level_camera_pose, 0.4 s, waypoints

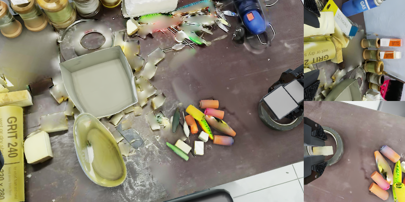R 317 695 216, 0 100 -1, -54 1 84, 17. L -376 623 112, 0 57 82, 100 0 0, 82. Camera 767, 0 95 31, 100 0 0
R579674304500600499446501584017 L406656278500557582600500500082

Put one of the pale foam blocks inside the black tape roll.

R582675305500600500448500585003
